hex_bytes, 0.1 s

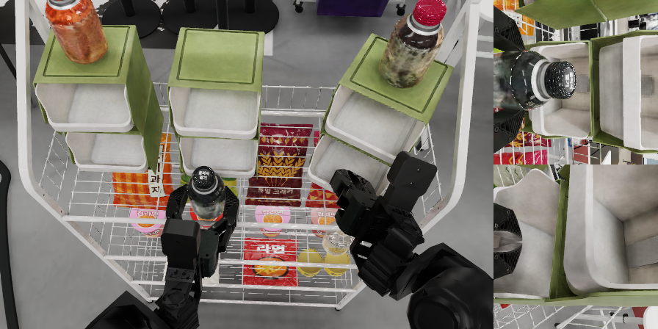R 184 713 341, -1 62 78, 93 29 -21, 5. L -70 722 322, 11 31 94, 99 0 -11, 60. Camera 775, 0 89 45, 100 0 0

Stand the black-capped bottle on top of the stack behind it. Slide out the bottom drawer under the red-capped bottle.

7A47D57AA8077FD800F55800800800800800800867
